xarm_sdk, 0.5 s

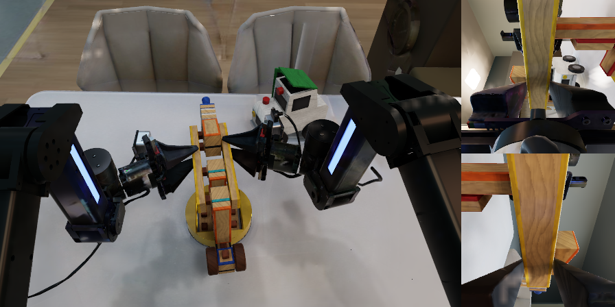R 461 -18 181, 37 93 0, 0 0 100, 31. L 444 51 181, 38 -93 1, 0 -1 -100, 31. Camera 5 27 702, 64 -7 -76, -11 -99 0
right.set_servo_cartesian([461.4, -18.4, 180.7, 90.1, -0.3, 158.6])
right.set_gripper_position(317)
left.set_servo_cartesian([444.4, 50.8, 180.9, -89.7, -0.3, -157.9])
left.set_gripper_position(317)

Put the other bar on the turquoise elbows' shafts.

right.set_servo_cartesian([461.3, -15.4, 180.7, 90.1, -0.4, 158.7])
right.set_gripper_position(0)
left.set_servo_cartesian([444.8, 48.3, 180.9, -89.8, -0.3, -157.8])
left.set_gripper_position(0)
